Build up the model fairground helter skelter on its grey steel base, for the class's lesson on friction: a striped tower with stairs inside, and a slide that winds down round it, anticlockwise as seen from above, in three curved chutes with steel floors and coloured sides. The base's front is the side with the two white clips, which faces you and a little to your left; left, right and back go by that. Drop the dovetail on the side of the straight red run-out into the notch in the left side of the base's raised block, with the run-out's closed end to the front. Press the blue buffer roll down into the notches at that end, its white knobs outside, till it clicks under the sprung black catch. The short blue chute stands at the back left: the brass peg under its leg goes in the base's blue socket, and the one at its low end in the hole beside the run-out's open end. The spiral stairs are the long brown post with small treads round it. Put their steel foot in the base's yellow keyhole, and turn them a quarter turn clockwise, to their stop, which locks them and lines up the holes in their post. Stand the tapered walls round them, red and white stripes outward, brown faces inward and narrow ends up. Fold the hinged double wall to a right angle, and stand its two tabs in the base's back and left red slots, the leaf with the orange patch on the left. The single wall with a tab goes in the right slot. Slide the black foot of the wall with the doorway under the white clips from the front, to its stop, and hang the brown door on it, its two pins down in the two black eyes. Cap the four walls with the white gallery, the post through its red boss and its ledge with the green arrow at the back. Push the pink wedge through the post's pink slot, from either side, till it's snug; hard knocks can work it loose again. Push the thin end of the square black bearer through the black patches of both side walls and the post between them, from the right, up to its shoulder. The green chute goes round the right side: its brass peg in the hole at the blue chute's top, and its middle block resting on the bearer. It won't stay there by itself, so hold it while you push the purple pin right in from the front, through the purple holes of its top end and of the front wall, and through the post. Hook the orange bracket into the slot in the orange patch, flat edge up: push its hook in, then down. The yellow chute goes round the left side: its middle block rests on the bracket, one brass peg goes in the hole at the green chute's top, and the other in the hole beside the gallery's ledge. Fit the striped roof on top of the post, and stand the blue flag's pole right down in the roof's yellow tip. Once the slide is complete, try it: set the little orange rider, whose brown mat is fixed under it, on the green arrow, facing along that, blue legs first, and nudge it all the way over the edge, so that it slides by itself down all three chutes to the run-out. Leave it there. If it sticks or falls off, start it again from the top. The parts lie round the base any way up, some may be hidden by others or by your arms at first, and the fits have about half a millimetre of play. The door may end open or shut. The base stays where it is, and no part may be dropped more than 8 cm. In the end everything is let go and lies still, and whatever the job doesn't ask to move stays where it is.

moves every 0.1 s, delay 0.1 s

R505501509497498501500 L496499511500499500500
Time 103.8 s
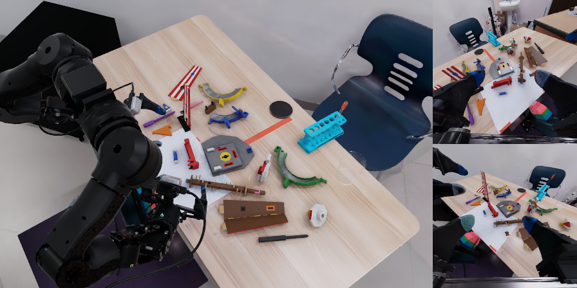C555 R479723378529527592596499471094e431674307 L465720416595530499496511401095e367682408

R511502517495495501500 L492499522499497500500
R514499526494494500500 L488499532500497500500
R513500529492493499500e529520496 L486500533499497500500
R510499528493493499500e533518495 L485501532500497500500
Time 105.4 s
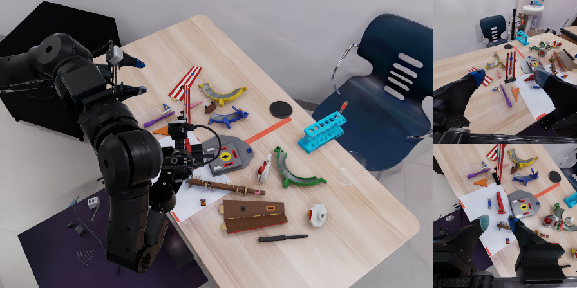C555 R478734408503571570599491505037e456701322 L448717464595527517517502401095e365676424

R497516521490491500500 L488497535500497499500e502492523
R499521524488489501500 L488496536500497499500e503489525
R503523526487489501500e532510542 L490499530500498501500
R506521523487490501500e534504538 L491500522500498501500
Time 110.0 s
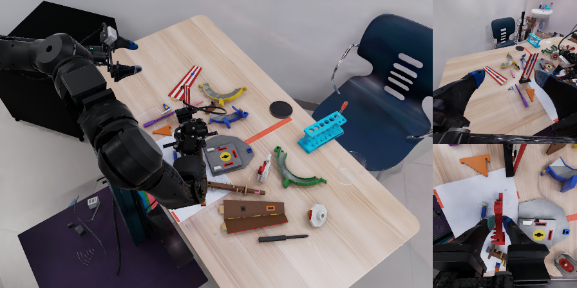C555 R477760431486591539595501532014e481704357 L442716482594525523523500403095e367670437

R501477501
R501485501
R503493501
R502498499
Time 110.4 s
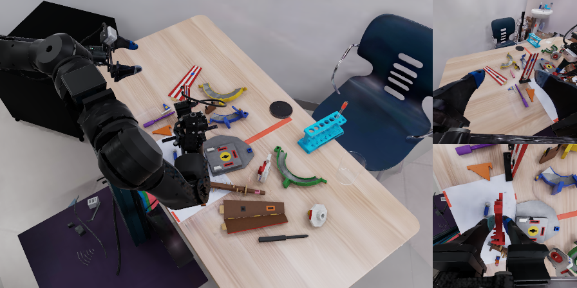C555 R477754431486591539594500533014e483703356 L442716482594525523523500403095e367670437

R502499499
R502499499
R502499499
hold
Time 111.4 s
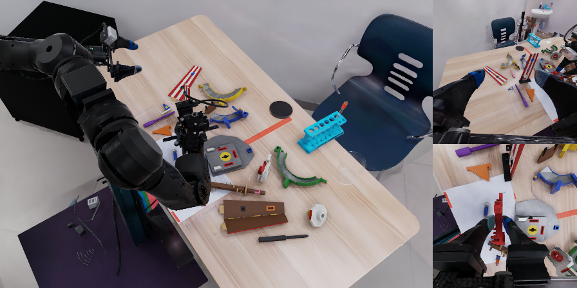C555 R478753431485590540595502530014e483703355 L442716482594525523523500403095e367670437

R506495501505513512490
R505494501506514513490
R506493502506513513490
R506494501506513513490
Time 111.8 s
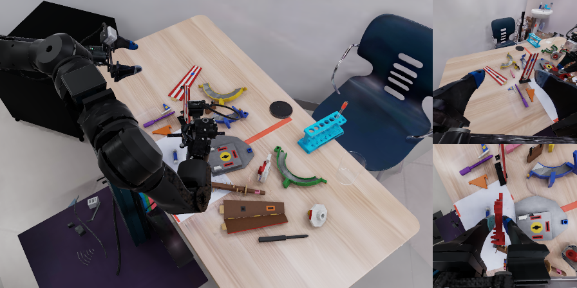C555 R480751431480586548598514516014e483704353 L442716482594525523523500403095e367670437

R506494502506514512490
R506495500505514513490
R505493501506513513490
R507493502506514513490
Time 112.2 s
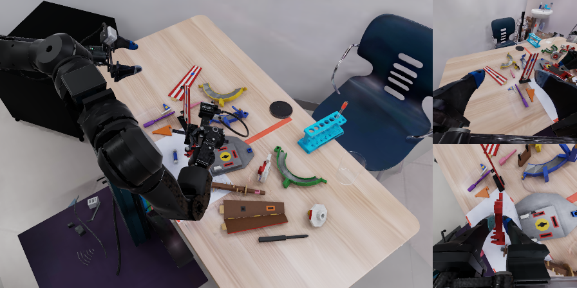C555 R483749432475577558595531500014e481705349 L442716482594525523523500403095e367670437

R506494501506514513490
R506494501506514513490 L505503491498499500460
R507495501506514513490 L511506481496499499460
R506494501505512511490 L516509470493499499470
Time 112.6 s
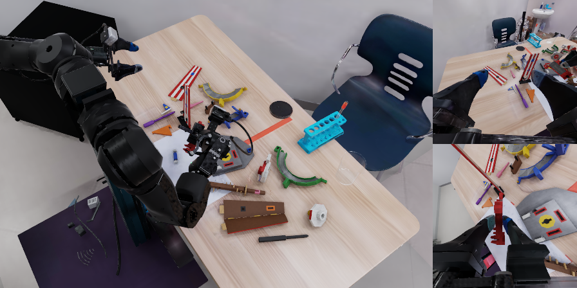C555 R486745432474566570585551484014e478706346 L443716481594525523524500403073e366670436

R506496501504511510490 L517511468492498499489
R504496501504509509490 L517508471493499498500
R504496501504509509490 L517508471493499498500
R504496501504510509490 L518508471493498498500
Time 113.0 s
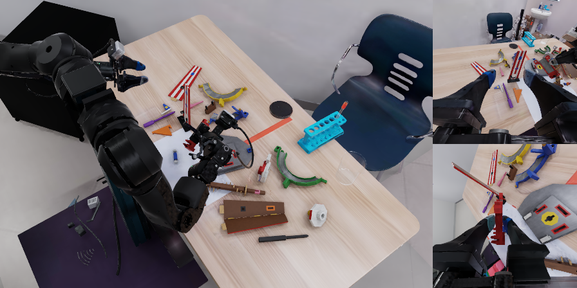C555 R488743432476559577574563475014e475707344 L448721469593528522526490404053e366672433

R504497502504509508490 L518507471493498498500
R503496503505509509490 L519507471493498497500
R503494503505510510490 L520507470493498497500
R503496502504509509490 L519507472494498498500
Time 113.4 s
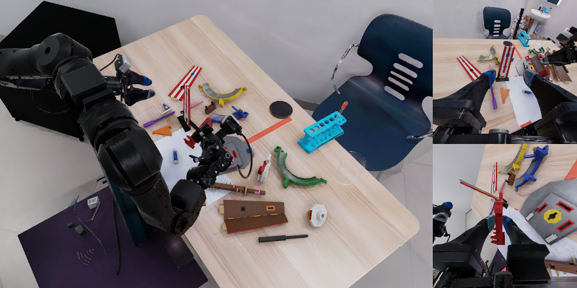C555 R490742433480552583562572470014e472707343 L454726457593530522528481406053e367677429

R503496502504509509490 L520506472494498497500
R504494503505510509490 L520507471493498497500
R503496502504509509490 L520506472493498497500
R502496502504508507490 L520506473493498497500
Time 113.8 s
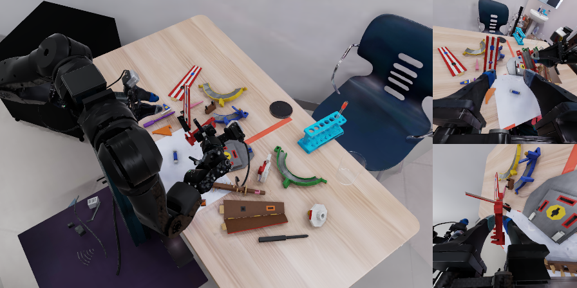C555 R492741433485546588549581466014e469708343 L460730446593531521530472409053e369683424

R503495503504507506490 L521507471493498498500
R502496502503506506490 L520507473493498498500
R502496502503505505490 L518505477494498498500e511516479
R501497502502504504490 L515505482495498498500e511513481
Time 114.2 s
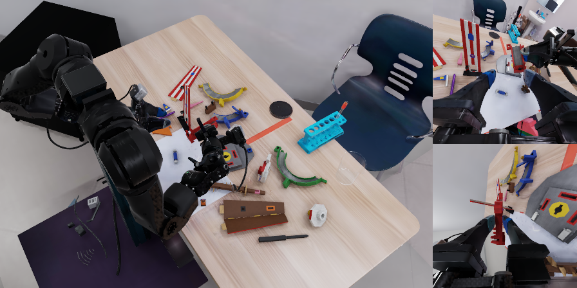C555 R493739433489541590539585466014e467708343 L467733435593531519531464412053e372689418

R500497503502503503490 L513504485496498498500
R500497503502502502490 L510502490497498499500
R500497502502502502490 L510501495
R500497502502503502490 L511502497
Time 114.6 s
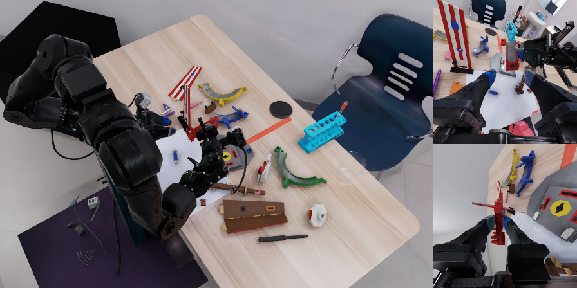C555 R494739433491540591535587465014e466708343 L470735429593531520532459414053e375693413

R500498502502502502490 L511502498
R499498503 L511501498499500499500
R500498502 L510501500
R499499502 L510501501
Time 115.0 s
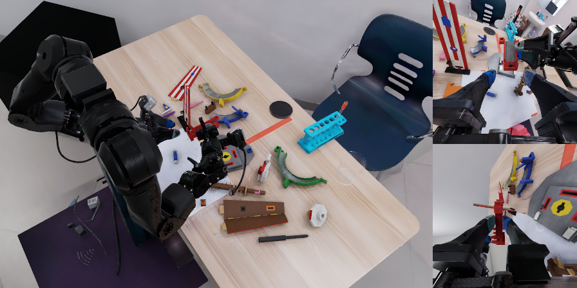C555 R494738433492539592533588466014e465709343 L473736428593531520532459415053e377695413

R499499502 L510501502
L508500502
L505499501
L503498500
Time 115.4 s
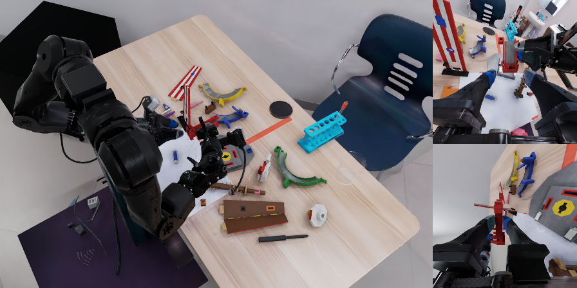C555 R494738433492538592532588466014e465709343 L475737429593531520532458415053e379697413

L503499500
L503499500
L503499500
hold
hold
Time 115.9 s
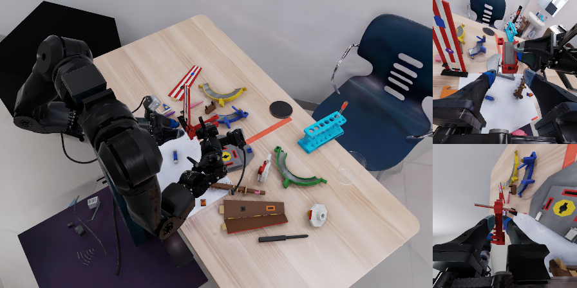C555 R494738433492538592532589466014e465709343 L476736429593531520532458415053e379697412

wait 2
L505502501
L510504501499499500500
L509502501
L509501502
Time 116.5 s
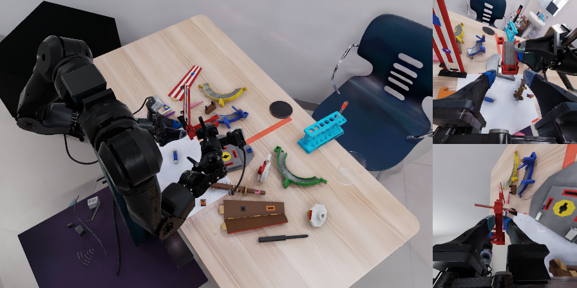C555 R494738433492538592532589466014e465709343 L478738429593531520532458415053e381698412

L508502502
L508502502
L507502502
L507502502
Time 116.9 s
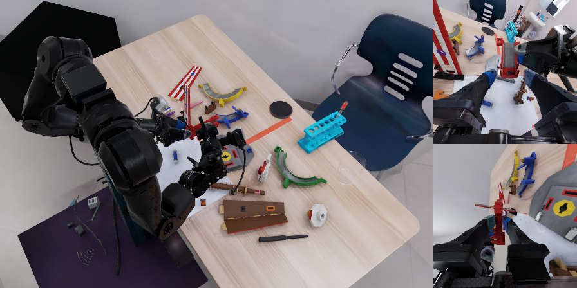C555 R494738433492538592532589466014e465709343 L481738429593531520533457416053e383700412

L506502502
L506501502
L504500501
L503500501
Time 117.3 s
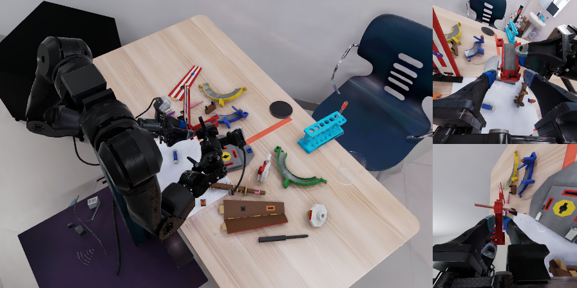C555 R494738433492538592532589467014e465709343 L483739430593531520533457416053e385702412

L502500500500500499460
L501500500500500500460
L500500500500500500461
L500500501501499500465
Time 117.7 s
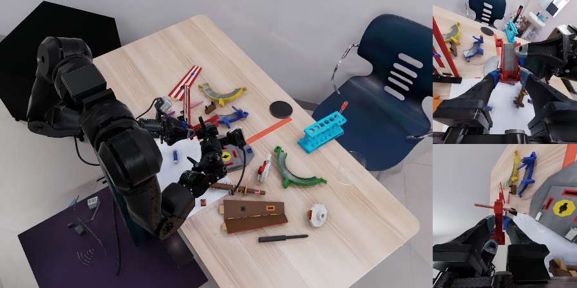C555 R494738433492538592532589466014e465709343 L484739430593531520532457416036e386702412

L500500501501499500465
L500500501500500500465
hold
hold
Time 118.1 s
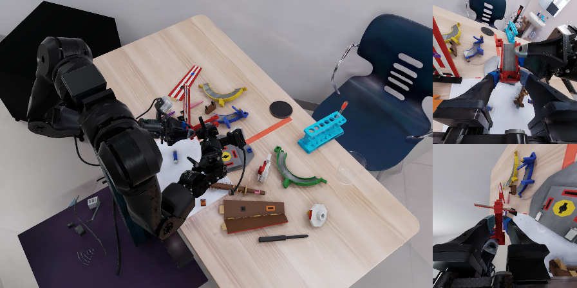C555 R494738433492538592532589466014e465709343 L484739430593531520533458416036e386702412

hold
hold
R500501499500501500514
R499501499500501500514
R500500500500501500512
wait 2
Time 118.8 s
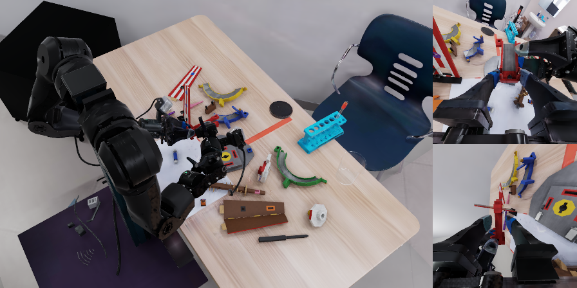C555 R494738433492538592532589466026e464709343 L484739430593531520533457416036e386702412

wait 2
R501498496
R501496492
R502493482
R503492473
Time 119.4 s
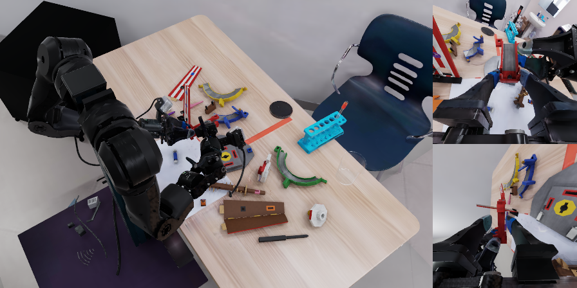C555 R494736432493536593531589467027e464708341 L484739430593531520533457416036e386702412

R504492470498499498500
R504492472498499496500e488496484
R508493471497501490500e485496484 L500507501504501503490
R511494470497504485500 L500514503507502506490
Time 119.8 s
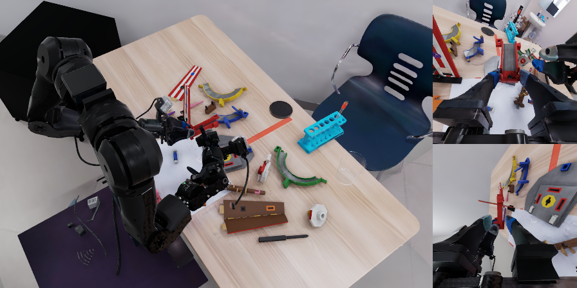C555 R496733421495539592535587465027e461707333 L484740430593531521533458415036e386702413

R510494471496503482500 L502522505511503509490
R512496470496503481500 L504527505513504511490
R512495471496503482500 L505530506514504512490
R511496470495503482500 L505529506514504512490
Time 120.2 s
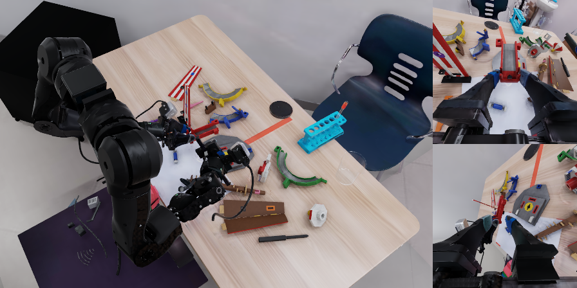C555 R500731410509542590553575459027e456703325 L483749433589540523534477409036e389704415

R511495471496503482500 L505524505512504510490
R511495471496503482500 L506519502509503508490
R512496470495503482500 L506516501507502505490
R512495471496503482500 L506514500504501503490
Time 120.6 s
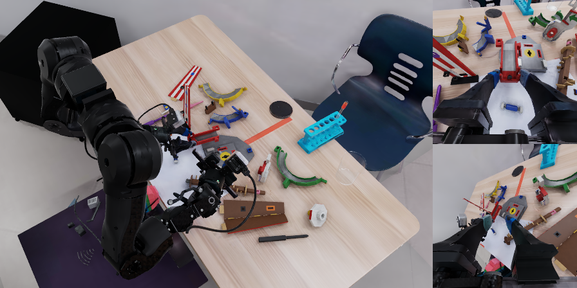C555 R505729399525543587567557453027e452698318 L484759435583549526532497405036e394706417

R511495471496503483500 L505513498
R510496471495503483500 L505510497
R511496471495503482500 L504506496
R511496471496503482500 L504501497
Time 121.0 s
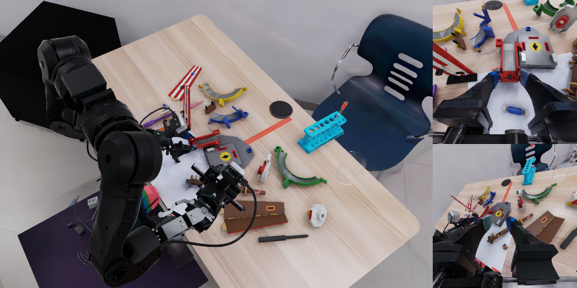C555 R510726387540539583576536446027e447693313 L484765436582551528532500405036e397707417

R511497473496504484500 L504498497
R509499476496503487500 L504497496
R506500480497502490500e498490492 L503498496
R506500483497502492500e501491492 L503498496
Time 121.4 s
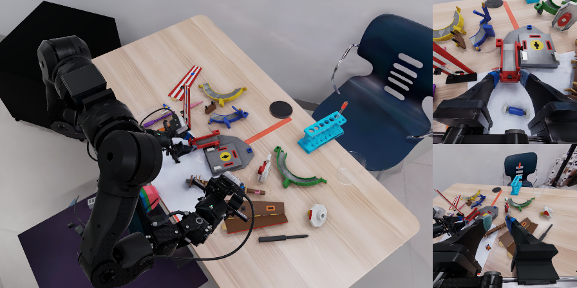C555 R514723378552531580580516442027e443689311 L484765436581551528532501405036e398707417

R505501486497502494500 L502498497
R504501489498501495500 L501499498
R503502490498501495500
R503502493498501497500
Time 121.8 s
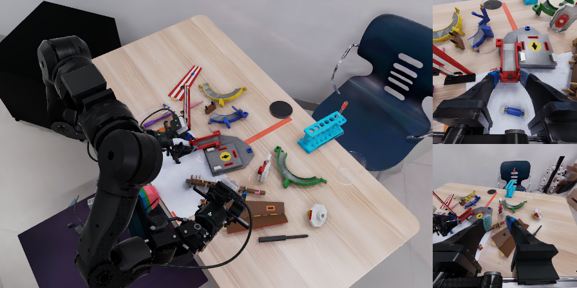C555 R516723373556528578580507440027e442687309 L485765435582550527532500405036e398708417

R503501494498501498500
R503501493498501497500e503495495
R503501491498501496500e503495495
R501502493498500497500
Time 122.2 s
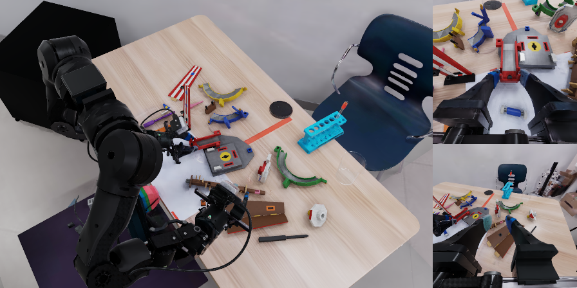C555 R517722371559526576579502438027e442686308 L485765435582550527532500405036e398708417

R501503497
R501502498
R501502499
hold
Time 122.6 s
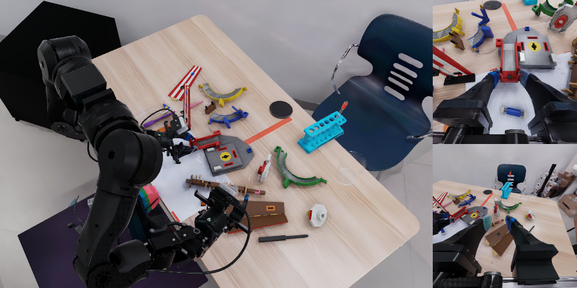C555 R517723370559526576579501438027e442686308 L485765435582550527532500405036e398708417

hold
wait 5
L500499500500501500490
hold
hold
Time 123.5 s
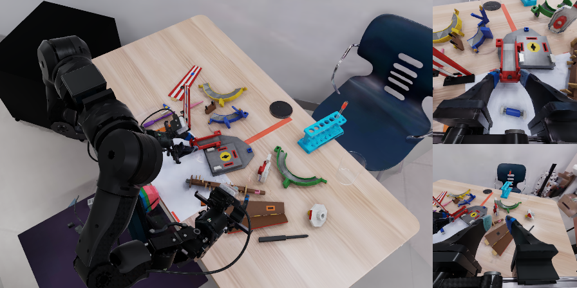C555 R517723370559527576579500438027e443686308 L485764435583550527531500405036e398708417

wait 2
L497503500
L495505499499500501490
L498504499
L501502500
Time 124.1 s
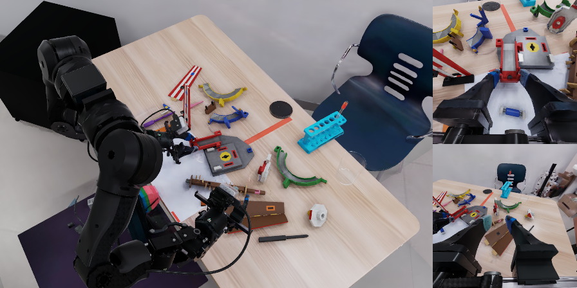C555 R517723370559527576579500438027e443686308 L485765435583550526531500405036e398708417

L502502501
L501503500
L502504500
L501504500
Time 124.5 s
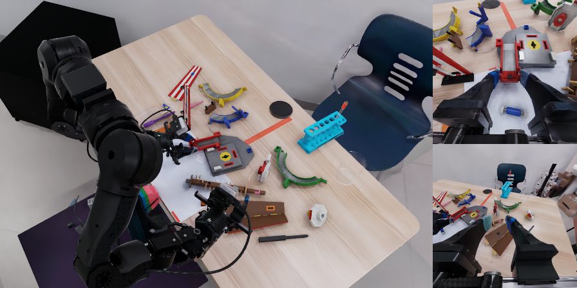C555 R517723370559527576579500438027e443686308 L485766435583550526530500405036e398708417

L501506500
L501508500
L500507500
L500505500
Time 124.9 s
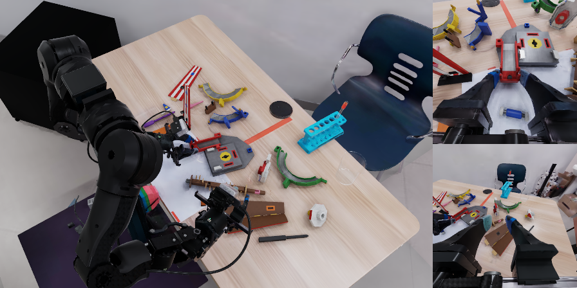C555 R517723370559527576579500438027e443686308 L485768435583550526530500405036e400708417

L500504500
L500504500
L500503500
L500502500
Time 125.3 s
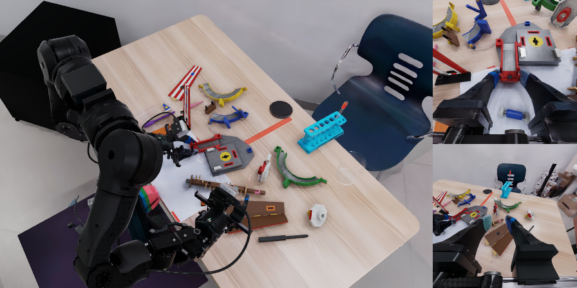C555 R517723370559527576579500438027e443686308 L485769435583550526530500405036e401708417

hold
hold
hold
L500501500500500500514
L500501500500500500510
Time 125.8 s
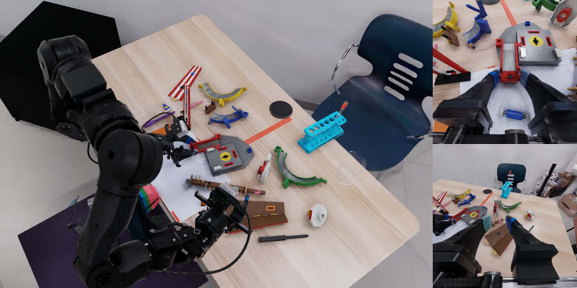C555 R517723370559527576579500438027e443686308 L485769435583550526530500405037e401708417

L500501500500500500508
hold
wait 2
L497497499
L494495498
